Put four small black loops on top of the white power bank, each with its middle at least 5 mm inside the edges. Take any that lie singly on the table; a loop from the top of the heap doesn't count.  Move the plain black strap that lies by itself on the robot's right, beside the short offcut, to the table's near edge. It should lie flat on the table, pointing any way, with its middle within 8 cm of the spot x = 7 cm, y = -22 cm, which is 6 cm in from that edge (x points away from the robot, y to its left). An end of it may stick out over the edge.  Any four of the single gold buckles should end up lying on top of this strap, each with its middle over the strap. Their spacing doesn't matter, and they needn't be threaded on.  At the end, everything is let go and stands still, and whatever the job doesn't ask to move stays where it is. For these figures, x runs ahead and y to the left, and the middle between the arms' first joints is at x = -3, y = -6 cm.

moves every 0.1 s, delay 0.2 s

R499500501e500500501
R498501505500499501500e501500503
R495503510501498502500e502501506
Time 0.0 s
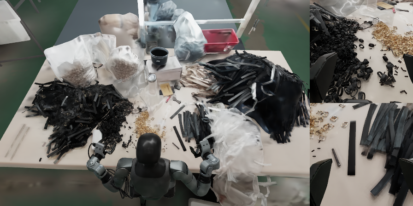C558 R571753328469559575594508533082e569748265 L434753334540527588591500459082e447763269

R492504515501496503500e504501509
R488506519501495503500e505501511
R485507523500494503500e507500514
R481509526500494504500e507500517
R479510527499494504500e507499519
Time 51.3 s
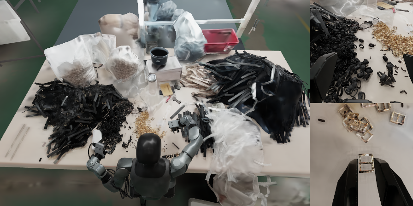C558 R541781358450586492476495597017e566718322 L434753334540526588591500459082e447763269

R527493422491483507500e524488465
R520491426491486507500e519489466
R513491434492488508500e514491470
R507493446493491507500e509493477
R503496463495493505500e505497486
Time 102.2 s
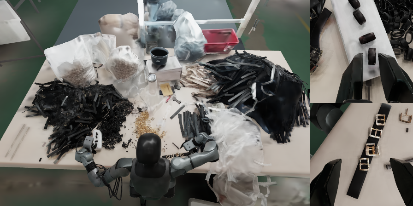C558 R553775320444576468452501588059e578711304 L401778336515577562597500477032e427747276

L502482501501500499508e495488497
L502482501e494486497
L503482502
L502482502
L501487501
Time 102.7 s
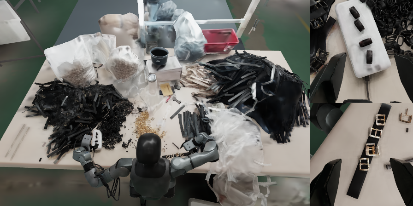C558 R553775320444576468452501588059e578711304 L402771336515577562597500477060e425743275

L501493500
L501498500
hold
hold
hold
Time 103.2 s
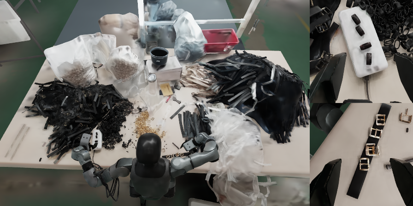C558 R553775320444576468452501588059e578711304 L401767336515577562597500477060e424741275

hold
hold
hold
hold
hold
hold
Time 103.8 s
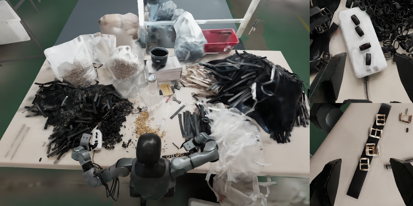C558 R553775320444576468452501588059e578711304 L402767336515577562597500477060e424741275

hold
hold
hold
hold
hold
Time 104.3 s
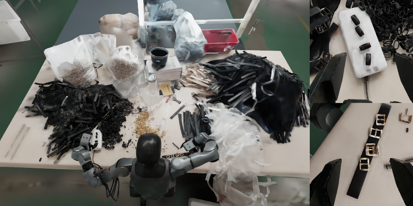C558 R553775320444576468452501588059e578711304 L402767336515577562597500477060e424741275

done
